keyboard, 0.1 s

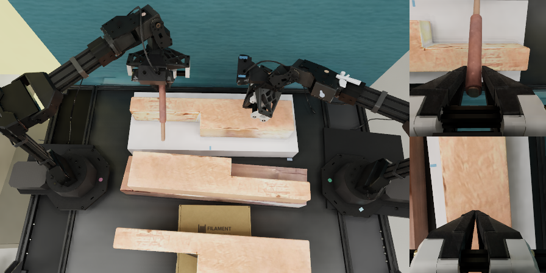R 119 716 370, -47 88 0, 11 6 99, 0. L -117 643 383, -5 96 -28, -100 -5 1, 18. Camera 915, 0 94 35, 100 0 0

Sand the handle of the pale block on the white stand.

R> d1 f1 w1 q1 L> f3 x18
